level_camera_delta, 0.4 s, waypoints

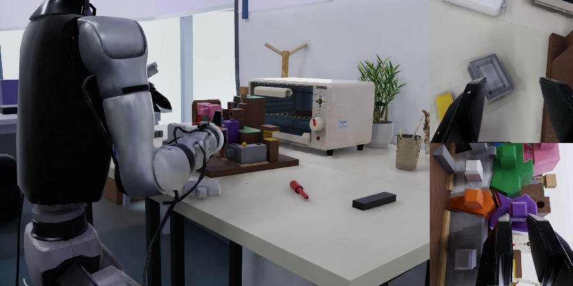R 13 154 948, 26 0 96, 1 -100 0, 14. L -138 126 1159, 67 58 46, 67 -22 -71, 47. Camera 236, 0 19 98, 100 0 0

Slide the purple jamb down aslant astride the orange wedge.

R499508502500500500486 L500500500500500500501
